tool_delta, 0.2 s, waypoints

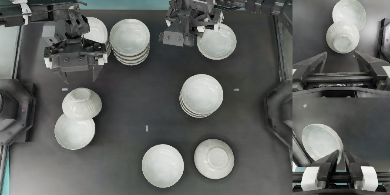R 150 706 388, 38 92 -12, -85 40 35, 9. L -188 677 237, -6 86 -52, -98 -16 -15, 64. Camera 799, -1 96 26, 100 1 0

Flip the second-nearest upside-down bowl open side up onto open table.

R504501494499501498491 L499505508496500499501
